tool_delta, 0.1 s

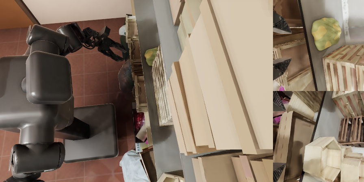R -33 894 -199, 72 57 39, 47 1 -88, 103. L -77 903 551, 79 60 -15, -17 -2 -99, 55. Camera 950, 0 94 33, 100 0 0

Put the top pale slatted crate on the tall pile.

L485526509502499499499
